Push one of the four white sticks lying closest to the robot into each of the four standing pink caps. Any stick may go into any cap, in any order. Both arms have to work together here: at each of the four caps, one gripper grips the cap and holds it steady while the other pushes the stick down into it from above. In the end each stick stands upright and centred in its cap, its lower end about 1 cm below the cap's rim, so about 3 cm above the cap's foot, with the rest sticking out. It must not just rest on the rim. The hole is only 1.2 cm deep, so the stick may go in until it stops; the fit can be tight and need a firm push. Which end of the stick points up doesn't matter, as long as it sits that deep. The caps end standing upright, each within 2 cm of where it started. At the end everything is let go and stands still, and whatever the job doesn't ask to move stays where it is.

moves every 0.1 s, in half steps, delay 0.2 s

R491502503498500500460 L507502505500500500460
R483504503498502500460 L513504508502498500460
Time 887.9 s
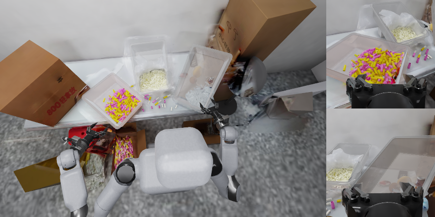C569 R573735357465525590593501536088e598747204 L388736309526557578595499469088e403701167

R458504509496504497460e527486508 L536512516504498499460e506476491
R437508512494506497460e539486521 L551520521507496497467e508468489
R401518512490502496468 L576540517505496497479
R384522517490504496481 L591550515507494495490
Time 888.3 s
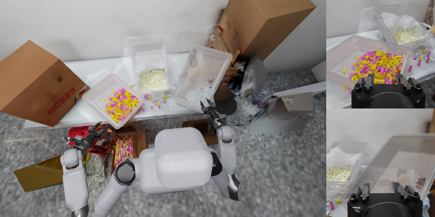C569 R569736359469528591595501532041e601747206 L391737312524555580596500472042e404700166

R373524518492504497493e572494605 L603558515509496495500
R369536511490502496500e568496631 L605564515509496495500e511500494
R371548507488504496500 L604570519507496495500e495502503
R371554505490504498500 L605580517505496495500
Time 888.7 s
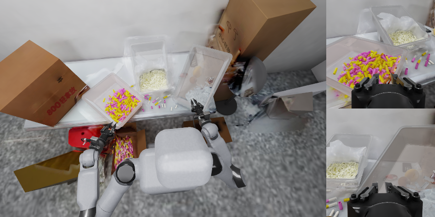C569 R548742362475536590596501526016e609748222 L407747316520550585597501477027e408701164

R378566500490504498500 L603580527509496493500
R387576498488504498500e431554584 L602582533509496493500
R399584496488506498500e429546561 L594586544507496493500
R410590493488506498500 L587586551507496495500
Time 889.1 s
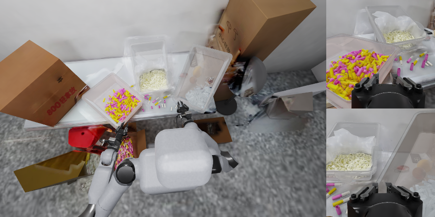C569 R524755363481543588598500521016e604757244 L424763321516544589598502482027e405707168

R424596492488506496500 L575584561509496495500
R435600491488508496500 L568580566509496495500
R450598496488508498500e463514530 L553576572509494497500
R462596500488508498500e477506539 L544570576509492497500
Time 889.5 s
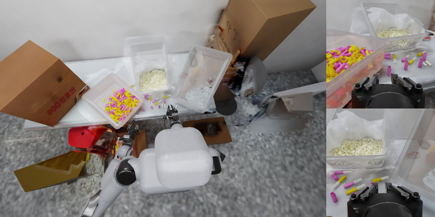C569 R507772362485550585599501516016e590765252 L440779332513538592599501486027e402727180

R482574509491508494500 L528556565509494497500
R485562508490506496500 L518544554506494499500
R494538511494504499500e495498528 L506530535
R498524510496502499500e509492534 L507516521502498498500
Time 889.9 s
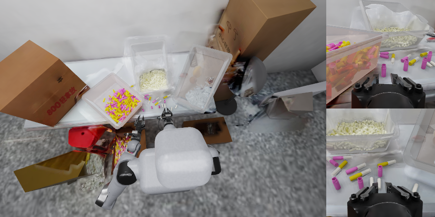C569 R500789362491557582599500511016e583767256 L447791345509532594600500491027e410746191

R505506509 L500506510
L504504503
hold
hold
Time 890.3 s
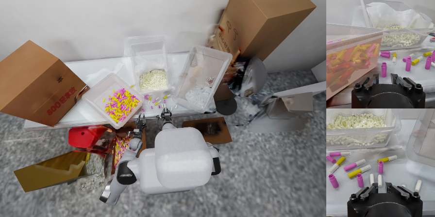C569 R499793363492559581600500510016e583767260 L447794349507531595600500492027e413751195

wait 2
R496512512 L501506518
R492524521 L500512535
R493530527 L501516545
R495530530e504492535 L503518545
R498522522e508490536 L501512533
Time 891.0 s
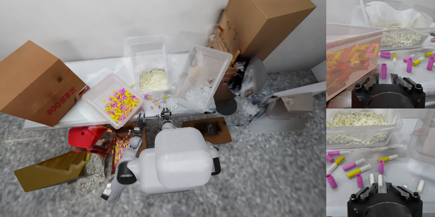C569 R499797366492559581600500510016e583767262 L448796354508530595600500492027e414753198

R502514514 L501508520
R499508504500500500485 L501506508500500500474
R498504502500500500485 L501504504500500500474
R498500502500500500492e506494513 L500500502500500500483
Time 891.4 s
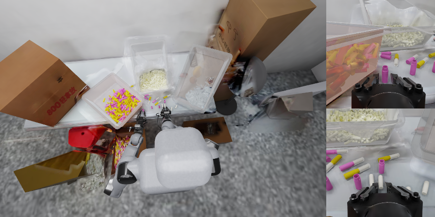C569 R498800369493559581600500509012e583765267 L448798359507530595600500492022e416757203

R498500502500500500492e506494513 L500500500500500500487
R500500500500498500492 L500502500500500500487
L500500500500500500487
L500500500
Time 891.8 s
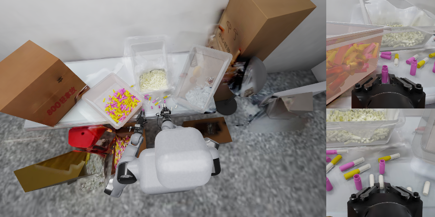C569 R498801370492559581600500509009e584765268 L448798360507530595600500492014e416757203

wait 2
R500494500
R500488498
R499472494505488493492
R497460491510476487492
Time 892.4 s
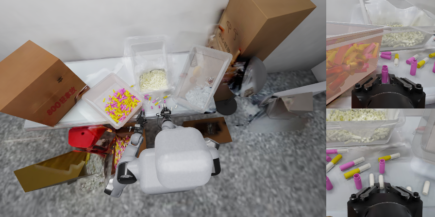C569 R498800369492559580600500510009e585764269 L448798360507530595600500492015e416757203

R490452488519452471492
R482448485526432456492e605412578
R476452484533420445492e610382597
R470452485542412440492
